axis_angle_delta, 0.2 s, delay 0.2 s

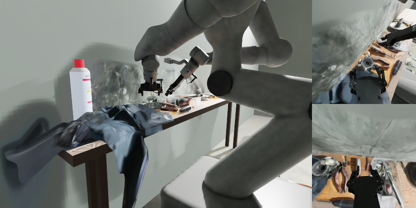R 320 -27 80, 67 4 -74, 15 -98 9, 40. L 291 163 100, 55 -60 -57, -73 -68 1, 70. Camera -275 787 200, 64 -75 -18, -76 -65 0

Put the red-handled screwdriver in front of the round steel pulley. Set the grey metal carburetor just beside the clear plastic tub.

right position: 0.0 1.1 -0.2; rotation: 0.13 0.17 -0.98 0.5; gripper: 3.9
left position: 0.3 -0.3 0.0; rotation: 0.00 -0.05 -1.00 2.1
